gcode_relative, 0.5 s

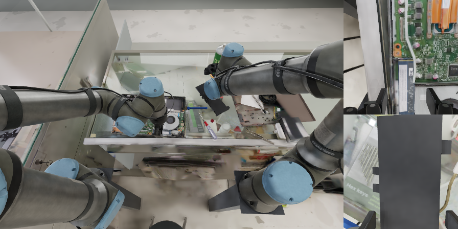R 459 -214 146, 1 8 -100, 50 -86 -6, 87. L 255 61 167, 5 0 -100, 100 -6 5, 55. Camera -104 -16 850, 54 3 -84, 3 -100 -2

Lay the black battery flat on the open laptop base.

T1 G91 G1 X-0.2 Y0.6 Z-4.5 A-4.6 B-2.4 C0.1 S82.6
T2 G91 G1 X14.4 Y86.2 Z80.9 A-0.4 B-0.2 C-0.1 S87.4
